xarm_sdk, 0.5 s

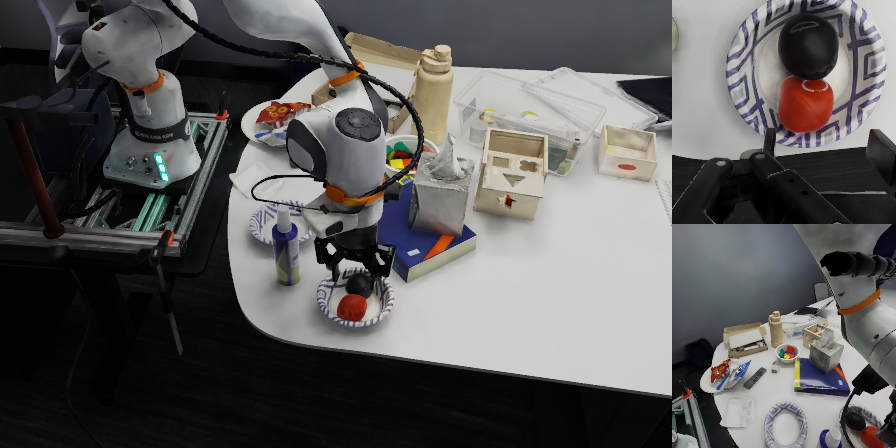R 462 -370 116, 0 0 -100, 98 -18 0, 68. Camera 505 -1120 969, -7 72 -69, 99 10 0
arm.set_servo_cartesian([462.5, -370.4, 116.2, 179.9, 0.2, 79.5])
arm.set_gripper_position(655)

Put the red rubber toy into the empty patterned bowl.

arm.set_servo_cartesian([463.4, -375.1, 83.2, 184.1, -7.5, 83.5])
arm.set_gripper_position(657)
